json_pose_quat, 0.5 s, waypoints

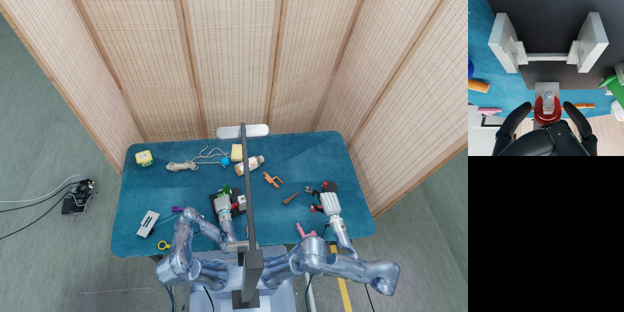R 320 -364 194, 36 72 -59, 85 0 52, 31, tips -32 98 112, -52 121 134, -52 87 95, -55 85 65, -70 83 53. L 366 26 60, 17 -68 -71, 97 24 1, 41, tips 23 97 120, 45 126 140, 38 76 82, 48 74 63, 62 70 51. Camera -181 36 1406, 54 -2 -84, -6 -100 -1
{"right": {"position": [0.320, -0.364, 0.194], "rotation": [0.089, -0.551, -0.702, -0.441], "gripper": 0.031, "thumb": [-0.032, 0.098, 0.112], "index": [-0.052, 0.121, 0.134], "middle": [-0.052, 0.087, 0.095], "ring": [-0.055, 0.085, 0.065], "little": [-0.070, 0.083, 0.053]}, "left": {"position": [0.366, 0.026, 0.060], "rotation": [0.300, 0.571, 0.728, -0.232], "gripper": 0.041, "thumb": [0.023, 0.097, 0.120], "index": [0.045, 0.126, 0.140], "middle": [0.038, 0.076, 0.082], "ring": [0.048, 0.074, 0.063], "little": [0.062, 0.070, 0.051]}}

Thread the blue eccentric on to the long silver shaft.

{"right": {"position": [0.311, -0.309, 0.176], "rotation": [0.128, -0.501, -0.751, -0.411], "gripper": 0.054, "thumb": [-0.035, 0.095, 0.118], "index": [-0.052, 0.129, 0.136]}, "left": {"position": [0.359, 0.054, 0.085], "rotation": [0.302, 0.575, 0.726, -0.228], "gripper": 0.047, "index": [0.045, 0.125, 0.139]}}
